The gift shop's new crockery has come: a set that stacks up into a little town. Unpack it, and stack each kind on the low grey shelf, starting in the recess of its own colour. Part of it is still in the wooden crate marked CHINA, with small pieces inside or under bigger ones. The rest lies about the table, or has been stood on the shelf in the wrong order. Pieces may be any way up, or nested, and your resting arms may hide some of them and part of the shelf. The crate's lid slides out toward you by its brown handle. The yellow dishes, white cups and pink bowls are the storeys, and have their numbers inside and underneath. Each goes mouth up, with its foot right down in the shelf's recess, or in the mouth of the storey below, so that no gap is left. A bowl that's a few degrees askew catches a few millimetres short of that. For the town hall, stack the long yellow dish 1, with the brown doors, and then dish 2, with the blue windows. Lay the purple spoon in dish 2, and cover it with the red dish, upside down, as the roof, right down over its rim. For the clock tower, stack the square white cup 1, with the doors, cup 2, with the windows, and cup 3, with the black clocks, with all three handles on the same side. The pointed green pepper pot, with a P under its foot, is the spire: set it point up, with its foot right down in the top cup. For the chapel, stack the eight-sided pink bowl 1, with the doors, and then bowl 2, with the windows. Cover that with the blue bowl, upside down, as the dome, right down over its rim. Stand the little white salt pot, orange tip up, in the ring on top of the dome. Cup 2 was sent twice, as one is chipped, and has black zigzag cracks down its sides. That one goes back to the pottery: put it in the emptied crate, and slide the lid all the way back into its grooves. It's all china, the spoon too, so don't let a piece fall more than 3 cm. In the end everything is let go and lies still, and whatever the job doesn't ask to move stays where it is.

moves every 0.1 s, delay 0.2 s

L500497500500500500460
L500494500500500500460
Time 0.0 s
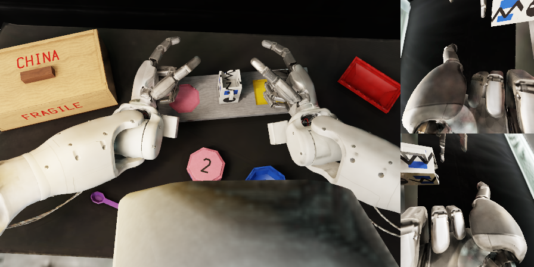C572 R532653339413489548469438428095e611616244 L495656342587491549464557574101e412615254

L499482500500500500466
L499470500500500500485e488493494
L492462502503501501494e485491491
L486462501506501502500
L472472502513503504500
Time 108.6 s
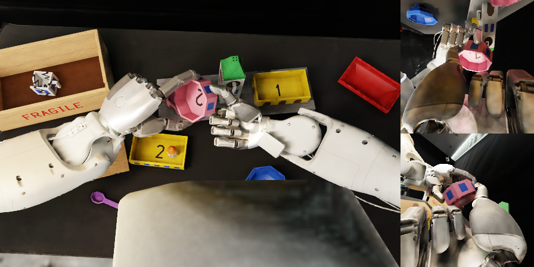C572 R500649312421439507561422514082e602616252 L495648313578553534514432572082e396601245

hold
hold
hold
hold
R500500500500500500514
R500500500500500500513
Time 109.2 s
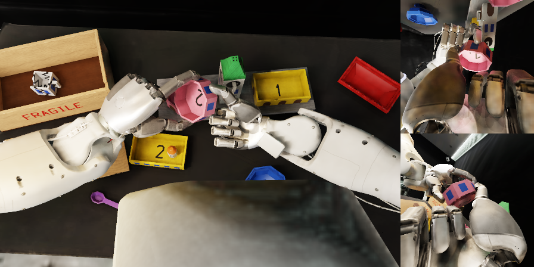C572 R500649311421439507561422514082e602616252 L495648313578553534514432572082e396601245

R500500500500500500513
hold
hold
hold
hold
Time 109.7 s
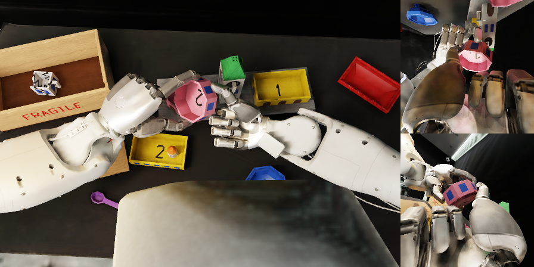C572 R500649311421439507561422514089e602616252 L495648313578553534514432572082e396601245

R503503500
R507505500
R515511497503499499500
R522515495506499497500
R523514490515497491500 L500501502499500501490e499507494
R522510485524494486500 L499502503498501503490e498507493
R524507483529493483500 L497508507495503511490
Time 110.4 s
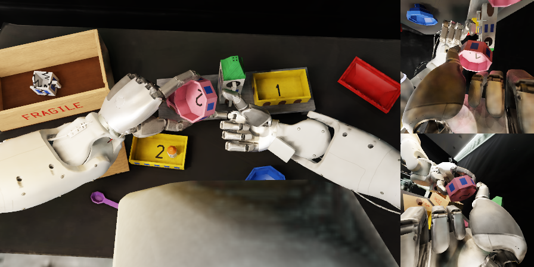C572 R508655308417444497555417506090e605614250 L495648314577553534514433573082e396600245

R525507481532493481500 L495510513492505518490
R526508481533493480500 L494511518489507522490
R526508481533492480500 L493514520488507524490
R525507481533492481500 L494513520488507525490
R525507481533492481500 L495514520487508526490
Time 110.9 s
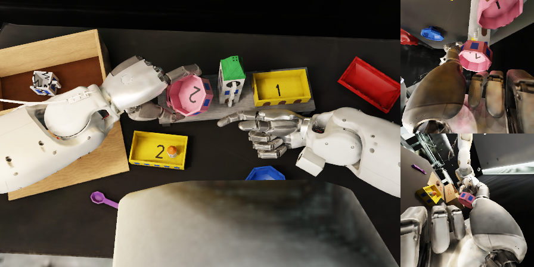C572 R521659298408490462526413459090e616605244 L492655321557581516541455579082e399597249

R526508481533493480500 L496513519488508524490
R526508481534493481500 L496512518489507523490
R525507480534492481500 L497512513492505517490
R525507480533492481500 L500511508495504511490
R525508481532493481500 L499512504497502506490
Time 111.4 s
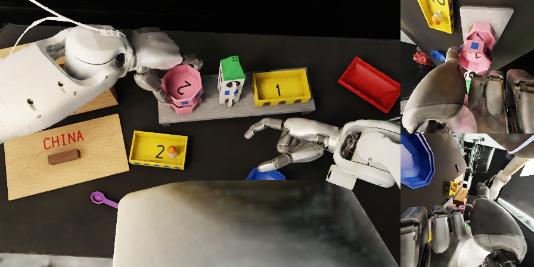C572 R535663287422549461510448415090e627595231 L488662330519598492562494579082e409593262

R524508481532493481500 L501510501
R518515483527494484500 L500507500
R513522486522495487500
R503528490513497493500
R495531495505499498500
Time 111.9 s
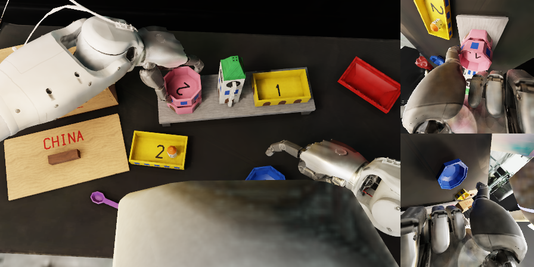C572 R545671277448585490513497401090e632591219 L488667331513599489563500578082e414593265

R494522498
R496512499
R499505500
hold
hold
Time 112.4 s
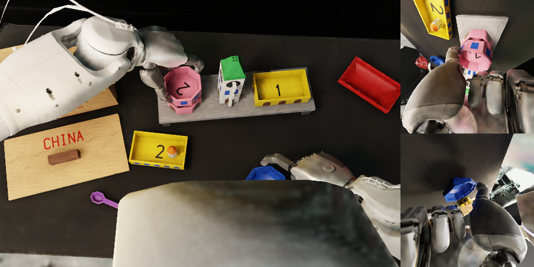C572 R544680276450586493514501401090e631594222 L488667331513599489563500578082e414593265

hold
L500502499
L500505498501500499490
L500506498
L500505500
L500504500
L500505500
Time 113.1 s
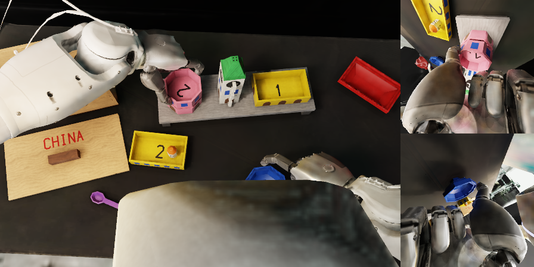C572 R544680276450586494514501401090e631594222 L488669331514598490563499577082e413594265

L500505500
L500504500
L500502500
hold
hold
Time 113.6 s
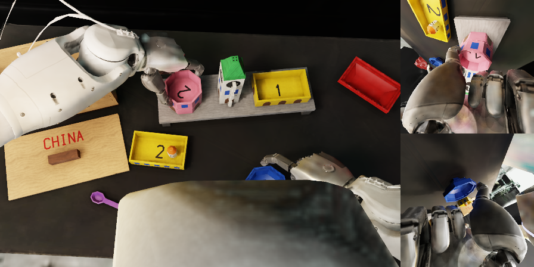C572 R544680276450586494514501401090e631594222 L488670331514598490563499577082e414595265

hold
R500500500500500500493 L499501500500500500514
R500500500500500500493 L499501500500500500513
L500500500500500500513
hold
hold
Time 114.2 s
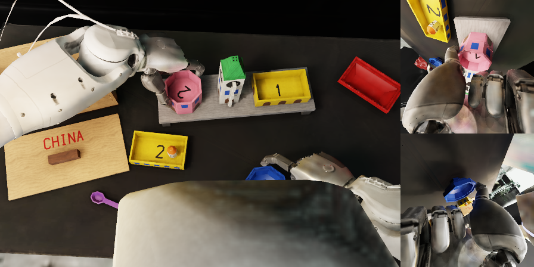C572 R544680276450586494514501401085e631594222 L488671331514598490563499577088e414595265

hold
hold
R500500500500500500511
R500500500500500500511
R500500500500500500506
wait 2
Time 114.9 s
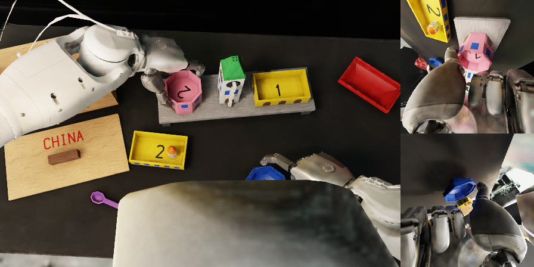C572 R544680276450586494514501401092e631594222 L488671331514598490563499577089e414595265

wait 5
R499504500
R498508500
R497508500
R497508500
R498507499
R498506499
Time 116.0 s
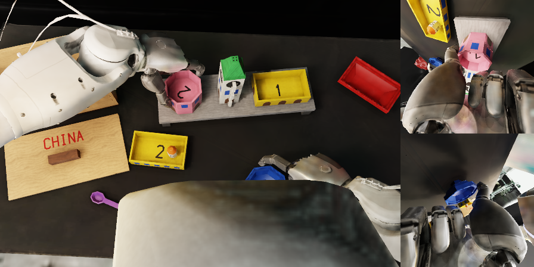C572 R543684276450586494514501401092e630596224 L488671331514598490563499577089e414595265

R499504500
R499503500
R500502500499501499460
R501502499499501499460
R501502499500500499460
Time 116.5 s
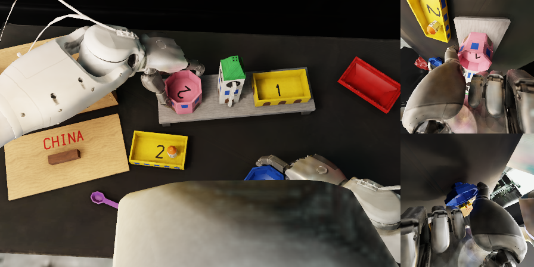C572 R542685276449586494514501401091e629597225 L488671331514598490563499577089e414595265

R501501499500500499460
R501501499499500499460
R501502499
R501502499
hold
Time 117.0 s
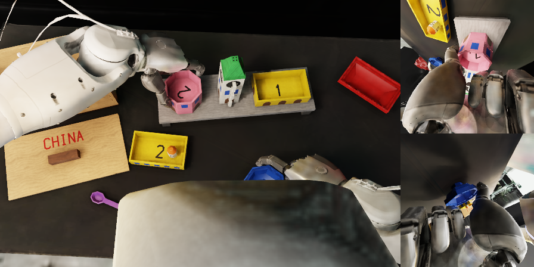C572 R542685276450586494514501401091e629596225 L488671331514598490563499577089e414595265

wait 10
R501497499 L499496500
R501492500 L499491500
R498489502496502504490 L500485498498498496500
R496487504493504507490 L502482496497496493500
R493486508485507513490 L504485489495492485500
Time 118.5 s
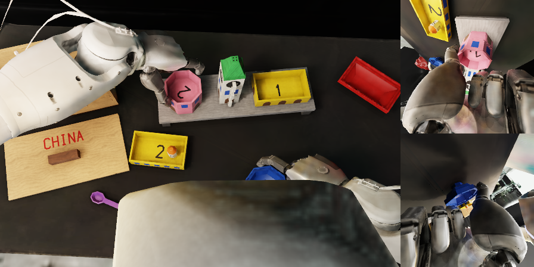C572 R542683276448585492512498401091e629596225 L488667330517598489562498578089e412595263

R489486512479509519490 L507488482493489478500
R487485513477510521490 L506490478491486475500
R487484512475511522490 L508488478490485473500
R487484513474511523490 L508489477490486473460
R486485513474511523490 L509488477490486473460
